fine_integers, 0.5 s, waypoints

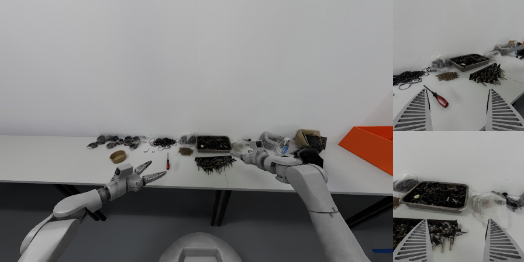R 597 -268 152, 83 12 -55, 14 -99 0, 119. L 475 252 152, 78 -54 -31, -57 -82 1, 119. Base. Camera 50 25 671, 84 0 -54, 0 -100 0
59741,-26806,15247,-26989,-1902,-14647,11884,47457,25223,15248,21879,-6778,15851,11920,0,0,0

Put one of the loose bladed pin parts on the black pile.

59729,-26832,15224,-26981,-1883,-14656,11884,47460,25224,15238,21909,-6782,15890,11920,2252,987,0
